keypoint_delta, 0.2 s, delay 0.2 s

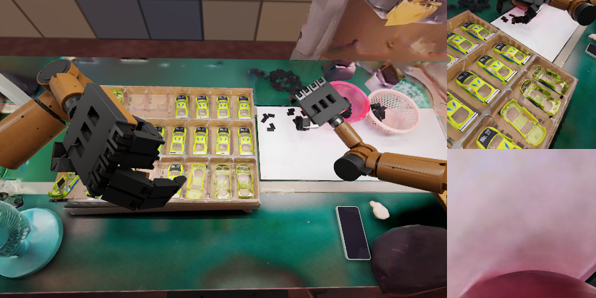R 341 749 525, 3 97 26, -6 26 -96, 64, tips -96 -72 150, -114 -138 155, -89 -155 152, -37 -90 43, -19 -109 35. L -126 419 122, 49 87 2, 85 -47 -24, 67, tips -95 70 152, -115 140 154, -91 159 152, -37 90 43, -19 109 34. Camera 776, 2 91 41, 100 -3 0

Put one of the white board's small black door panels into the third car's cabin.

R499502499501500496502498505t500498498i500500500m500500500r500500500l500500500 L500500500496502501504498499t501500500i499501500m500500500r500500500l500500500
